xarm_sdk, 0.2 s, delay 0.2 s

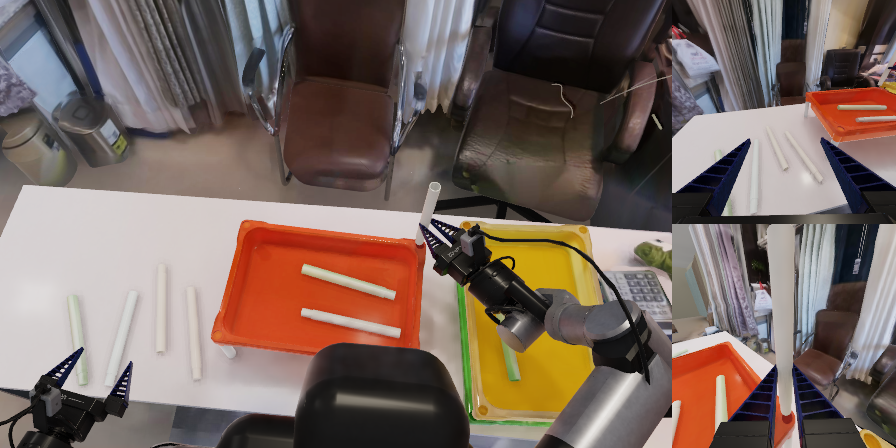R 541 -140 265, 72 70 -1, 70 -72 1, 21. L 209 475 249, 97 -19 -17, -19 -98 0, 103. Camera 7 2 1204, 48 5 -87, 8 -100 -1
right.set_servo_cartesian([540.9, -140.3, 264.9, 143.2, -89.5, 80.8])
right.set_gripper_position(176)
left.set_servo_cartesian([209.1, 474.8, 248.5, -179.7, -80.3, -11.3])
left.set_gripper_position(850)

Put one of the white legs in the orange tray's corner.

right.set_servo_cartesian([540.3, -143.3, 256.4, 140.8, -89.7, 83.1])
right.set_gripper_position(0)
left.set_servo_cartesian([209.2, 474.5, 248.6, -179.6, -80.3, -11.3])
